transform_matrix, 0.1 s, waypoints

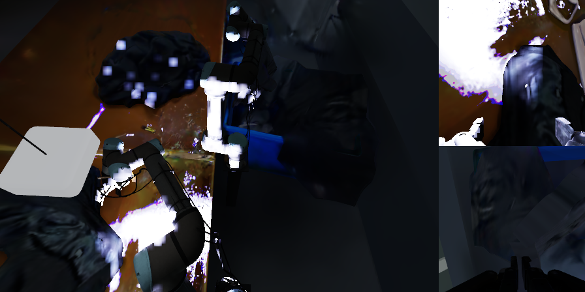R -132 -1013 411, -63 -17 -75, 77 -12 -62, 9. L 608 -5 240, 26 49 -83, 40 73 56, 88. Camera 72 310 1261, 3 -53 -85, -100 -5 0
right matrix: -0.021 0.774 -0.633 -0.132 0.978 -0.116 -0.174 -1.013 -0.208 -0.622 -0.755 0.411; gripper: 0.009
left matrix: -0.877 0.403 0.262 0.608 0.481 0.727 0.490 -0.005 0.007 0.556 -0.831 0.240; gripper: 0.088

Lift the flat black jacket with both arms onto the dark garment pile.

right matrix: -0.001 0.774 -0.633 -0.137 0.980 -0.126 -0.156 -1.015 -0.200 -0.620 -0.759 0.404; gripper: 0.000
left matrix: -0.877 0.403 0.263 0.608 0.481 0.732 0.483 -0.005 0.002 0.550 -0.835 0.239
